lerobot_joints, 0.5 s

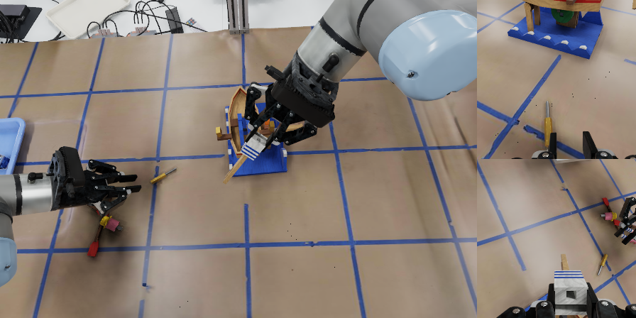R joints 97 -79 95 -93 -56 205, 469 -33 242, -27 52 -81, 43 82 38, 31. L joints -59 -95 -142 -41 43 97, 451 260 85, 31 -67 -67, -89 -45 4, 29. Camera 226 -16 698, 41 4 -91, -2 -100 -5
{"right_j1.pos": 97.2, "right_j2.pos": -78.8, "right_j3.pos": 95.0, "right_j4.pos": -92.6, "right_j5.pos": -56.3, "right_j6.pos": 204.6, "right_grip.pos": 35, "left_j1.pos": -58.8, "left_j2.pos": -94.6, "left_j3.pos": -141.8, "left_j4.pos": -40.8, "left_j5.pos": 42.9, "left_j6.pos": 96.8, "left_grip.pos": 33}

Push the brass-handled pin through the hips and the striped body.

{"right_j1.pos": 101.1, "right_j2.pos": -74.1, "right_j3.pos": 83.2, "right_j4.pos": -88.1, "right_j5.pos": -64.8, "right_j6.pos": 157.0, "right_grip.pos": 1, "left_j1.pos": -56.9, "left_j2.pos": -101.6, "left_j3.pos": -144.8, "left_j4.pos": -25.5, "left_j5.pos": 42.1, "left_j6.pos": 93.2, "left_grip.pos": 33}
